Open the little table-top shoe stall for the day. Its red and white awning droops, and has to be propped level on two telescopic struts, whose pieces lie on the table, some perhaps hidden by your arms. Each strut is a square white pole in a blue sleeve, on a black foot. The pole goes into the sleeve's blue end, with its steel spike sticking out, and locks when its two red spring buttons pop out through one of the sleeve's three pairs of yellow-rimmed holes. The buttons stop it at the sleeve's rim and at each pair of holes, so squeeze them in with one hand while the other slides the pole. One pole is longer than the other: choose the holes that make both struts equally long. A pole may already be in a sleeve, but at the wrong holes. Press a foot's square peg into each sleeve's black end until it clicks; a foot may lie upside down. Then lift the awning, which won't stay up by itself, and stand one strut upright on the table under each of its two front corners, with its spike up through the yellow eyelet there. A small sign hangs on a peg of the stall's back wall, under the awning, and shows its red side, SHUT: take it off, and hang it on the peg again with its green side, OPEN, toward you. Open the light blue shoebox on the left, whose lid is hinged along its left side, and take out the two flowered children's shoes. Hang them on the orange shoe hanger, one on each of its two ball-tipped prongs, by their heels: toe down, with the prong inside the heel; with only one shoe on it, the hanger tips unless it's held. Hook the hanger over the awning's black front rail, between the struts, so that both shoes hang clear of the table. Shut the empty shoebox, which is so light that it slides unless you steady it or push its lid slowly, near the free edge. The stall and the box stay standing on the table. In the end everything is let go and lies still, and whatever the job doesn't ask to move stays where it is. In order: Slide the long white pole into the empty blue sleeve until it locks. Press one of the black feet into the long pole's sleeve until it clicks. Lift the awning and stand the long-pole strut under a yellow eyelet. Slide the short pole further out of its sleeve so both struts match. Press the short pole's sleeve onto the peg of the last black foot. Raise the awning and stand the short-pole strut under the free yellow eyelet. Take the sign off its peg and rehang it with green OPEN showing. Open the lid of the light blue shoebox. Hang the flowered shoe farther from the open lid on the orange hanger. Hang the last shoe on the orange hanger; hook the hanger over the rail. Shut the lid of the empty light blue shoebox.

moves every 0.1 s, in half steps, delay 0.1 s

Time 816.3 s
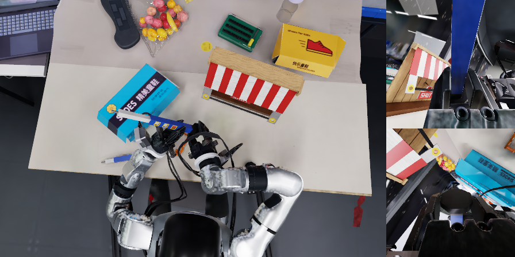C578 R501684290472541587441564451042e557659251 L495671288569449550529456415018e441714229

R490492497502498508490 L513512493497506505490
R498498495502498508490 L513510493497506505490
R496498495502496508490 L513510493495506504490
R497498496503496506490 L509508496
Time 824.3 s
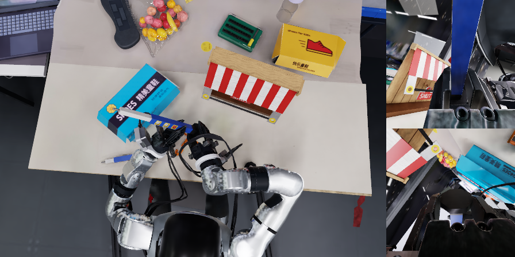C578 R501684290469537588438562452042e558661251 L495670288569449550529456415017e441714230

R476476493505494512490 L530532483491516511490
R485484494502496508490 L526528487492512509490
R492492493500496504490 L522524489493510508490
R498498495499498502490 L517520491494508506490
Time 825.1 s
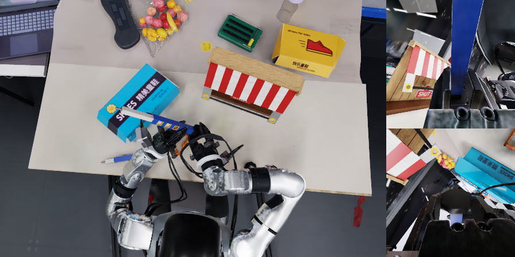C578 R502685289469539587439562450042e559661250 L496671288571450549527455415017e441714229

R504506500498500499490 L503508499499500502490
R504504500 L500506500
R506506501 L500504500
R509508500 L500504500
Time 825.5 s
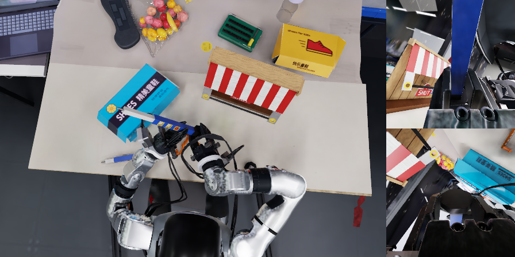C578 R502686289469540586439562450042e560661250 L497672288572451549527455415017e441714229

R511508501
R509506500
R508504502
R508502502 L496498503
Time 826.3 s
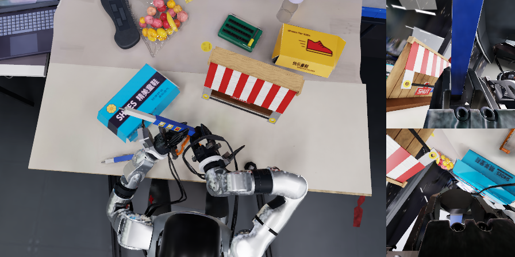C578 R503687288468540586439561449042e561662250 L497672287572451549527455415017e441714229

R503502502
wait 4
R496494500 L506506497498502503490
R490486501503500502490 L510512494497506505490
R491486500 L510512494497506505490
R487482499506498506490 L516514493495508504490
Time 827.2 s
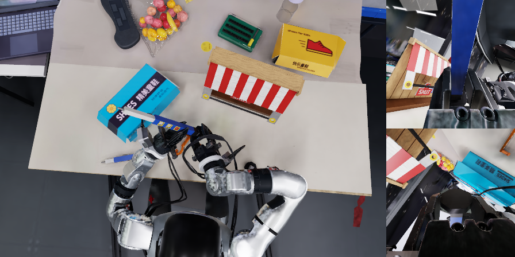C578 R503687288469540586440562450042e561662250 L497672288572451549528455415017e441714229

R485478498505496507490 L518518492494508506490
R482474499507496508490 L521520491494510506490
R479470500507496508490 L522522489493510508490
R478468499508496509490 L523524488493510508490
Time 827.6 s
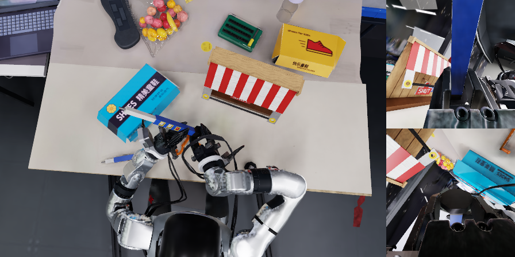C578 R502687288468540586439562450042e560662250 L497673287572451549527455415017e441714229

R476466498508494509490 L526528487492512509490
R479468497508494509490 L528528486492514509490
R479470497508494509490 L528528486491514511490
R479470497508496509490 L528528486491514511490
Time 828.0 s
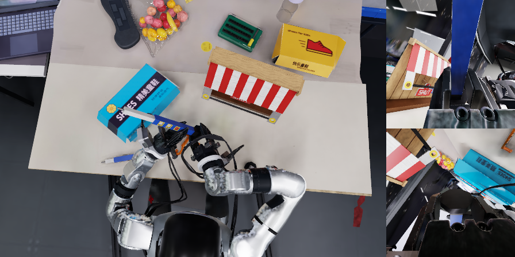C578 R502686289469539587440562450042e560662250 L497672288572451549528455415017e441714229

R479470497508494509490 L527530485490512510490
R479470497508496511490 L527530485491512508490
R479470497506494510490 L527530485491512508490
R479470497508494511490 L528530486491514508490
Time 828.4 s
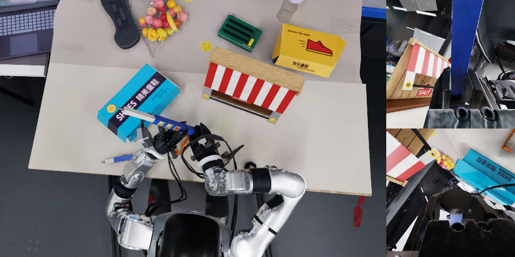C578 R502686289469539587439562450042e560662250 L497672288572451549528455415017e441714229

R479470497508494509490 L528530486492514509490
R479470497508496509490 L528530486492514509490
R479470497508494509490 L528530486491514511490
R479470497508496509490 L528530486490512510490
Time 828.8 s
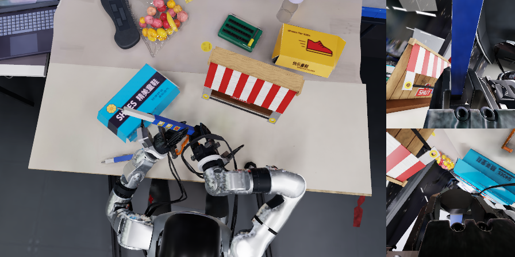C578 R502686289469539587439562450042e560662250 L497672288572450549528455415017e441714229

R479470497507494508490 L528530486490512510490
R480470495507496508490 L528530486490514510490
R480472495507494508490 L528530486492514509490
R480472495508494509490 L528530486492514509490
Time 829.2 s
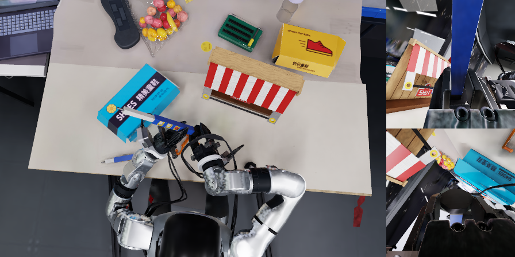C578 R502686289469539587439562450042e560661250 L497672288572451549528455415017e441714229

R479472497508494509490 L528530486491514511490
R479472497508494509490 L528530486490512510490
R479472497508494511490 L528530486490512510490
R472466496509494512490 L532538484489514512490
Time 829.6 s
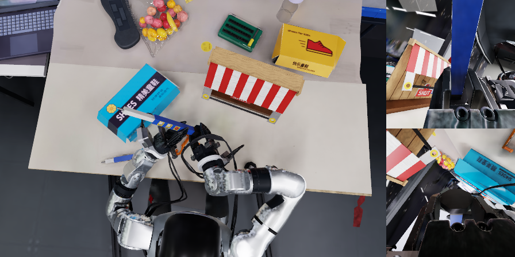C578 R502686289469539587440562450042e560661250 L497672288571450549528455415017e441714229

R469460494510492515490 L538544482488518514490
R466456495512492516490 L540548481487518515490
R467458493510492515490 L540548481487518515490
R464454494511490518490 L543552481485520519490
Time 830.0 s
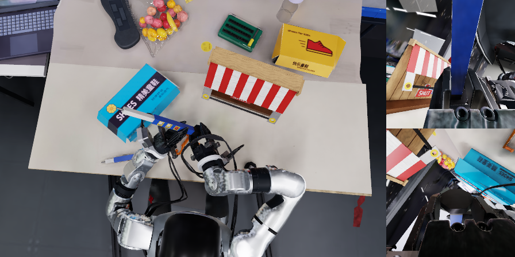C578 R502686289469539587439562451042e560661250 L497672288571450549528456415017e441714229

R461450492513490519490 L548556479482522520490
R457444492514488520490 L551562478481522521490
R455444491514488520490 L552566477479524520490
R455444491514488520490 L550566476481524521490
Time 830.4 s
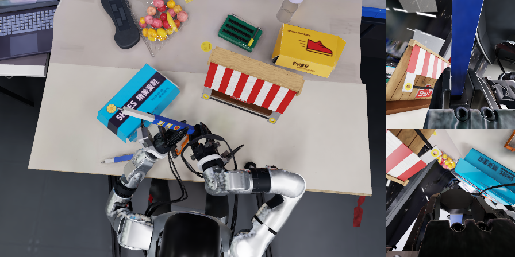C578 R502685289469538587439562451042e560661250 L497671288571450550528456415017e441714230

R455444491514488520490 L550564476481524521490
R458444490514488520490 L551564474481524521490
R458444490514488520490 L551564474481524521490
R458444490514488520490 L551564474481524521490
R458446490514488520490 L551564474481524521490
R458444490514488520490 L551564474481524521490
R457444492514488520490 L551564474481524521490
R457444492514488520490 L551564474481524521490
R458446490514488520490 L551564474481524521490
R465458489509490517490 L542550478486520517490
R473470491507492513490 L532536479489516512490
R480482491502494508490 L523524483493514508490
R484492491499494506490 L518514485497510505490
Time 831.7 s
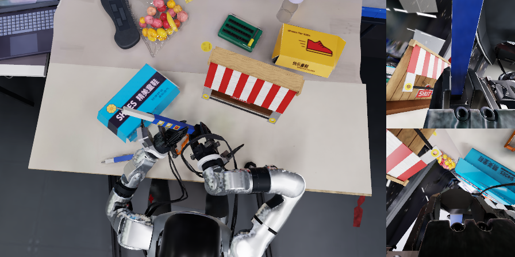C578 R502685289469538587439562451042e560661250 L497672288571450550528455415017e441714230

R486492492499494506490 L517512486497510505490
R487498490498494503490 L511506488499508502490
R489504491496496503490 L508500491500506500490
R493508492496496500490 L505494491501504498490
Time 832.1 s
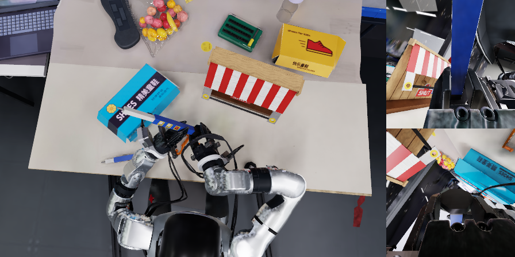C578 R502686289469539587439562450042e560661250 L497672288572451549527455415017e441714229

R493510492494496499490 L502490492504504497490
R495512493494496499490 L499488493
R496514491494498499490 L498486492505502496490
R498516492492498498490 L497482494506500494490
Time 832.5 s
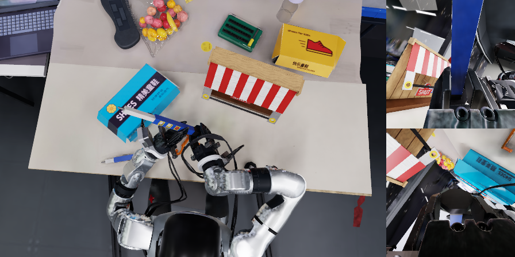C578 R502686289469539587439561450042e560661250 L497672288572451549528455415017e441714229

R499518493492498498490 L494480494506500494490
R498518492490496497490 L497480494506500494490
R496516491492496498490 L498482492507502495490
R494514490492496498490 L500484491505504496490
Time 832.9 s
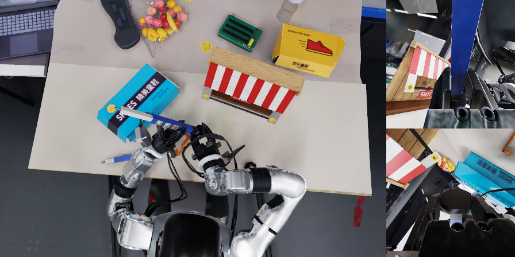C578 R503687289471540587439562451042e560662250 L495671288570450550529456415017e441714229

R492514489494494499490 L503486490505504496490
R491514488491494500490 L503486490505504496490
R491512488493494501490 L504486489505504496490
R492512491493496501490 L504486489505504496490
R492510491494496499490 L503488490505504496490
R495508493494496499490 L505488491505504496490
R495510493494496499490 L505488491504504497490
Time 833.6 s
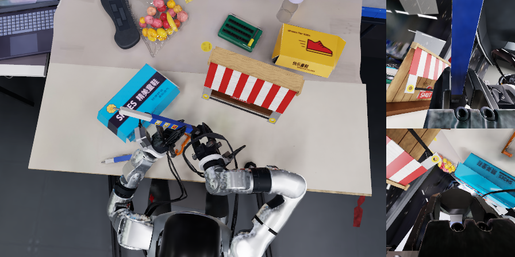C578 R504687289471541587439562451042e560662250 L495670288570449550529456415017e442714230

R493510492496496500490 L505490491
R493504496 L505504498
R502490505 L501520510493498505490
R502494505 L500518509495498504490
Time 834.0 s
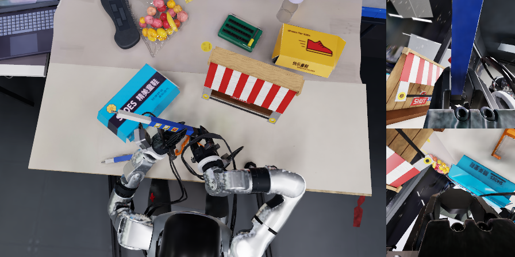C578 R502690287469545584441560446042e560662250 L496667286570445546525459412017e442714230

R503494504 L499512506
R503494504 L500506504
R501496503
hold
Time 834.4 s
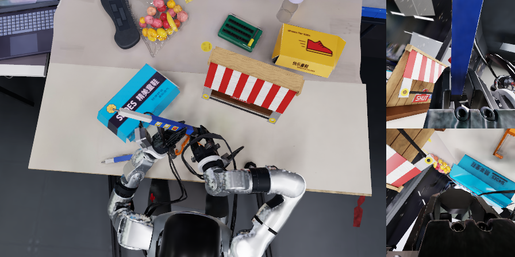C578 R502689288469544584441560447042e560662250 L496669287570446547526457413017e442714230

hold
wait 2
R507500499
R512502500503500499490
R516496500505500498490
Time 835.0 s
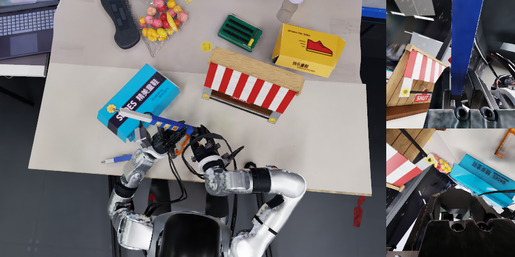C578 R504689288470543585440561448042e561662250 L496669287570447547526457413017e442714230

R513490501508500498490
R515484502511502497490
R513482501513500498490
R509488500508500498490
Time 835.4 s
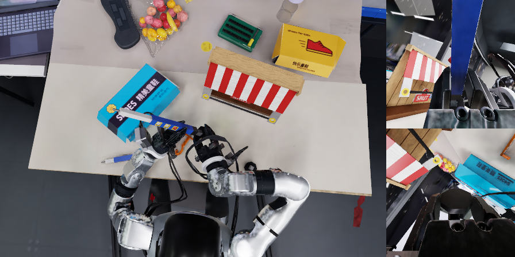C578 R506687288471538588440564452042e563662248 L496669287570447547526457413017e442714230

R504494500
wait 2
R497504498
R493506496
R490502497
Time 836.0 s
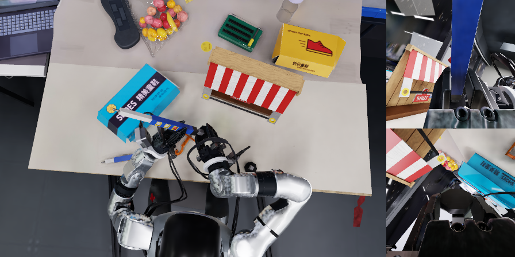C578 R506686288471536588440565453042e563662248 L496669287570447547526457413017e442714230

R489498499
R489494499
R488494500
R488494500
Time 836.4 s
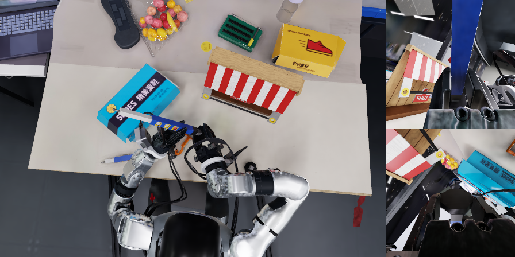C578 R504685288470536588440565453042e561661249 L496669287570446547526458413017e442714230

R488492500
R488492500
R488492500
R491496500
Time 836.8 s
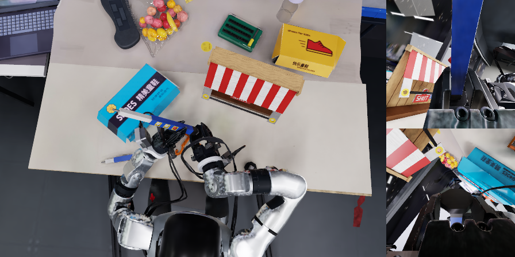C578 R502683289470536588440565453042e559659250 L496669287570446547526458413017e442714230

hold
hold
hold
hold
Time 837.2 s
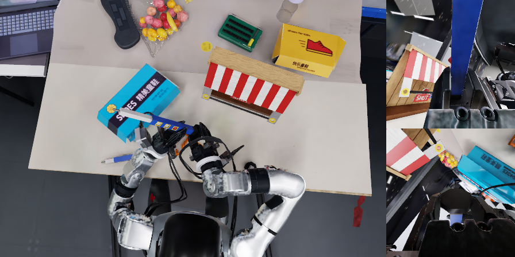C578 R502683289471536588440565453042e558659250 L496669287570447547526457413017e442714230

R498496499502500501490 L503506499497500501490
R494492499503498504490 L508510498496502503490
R491486500504498505490 L511514497494504506490
R487482499506498506490 L514520496493506508490
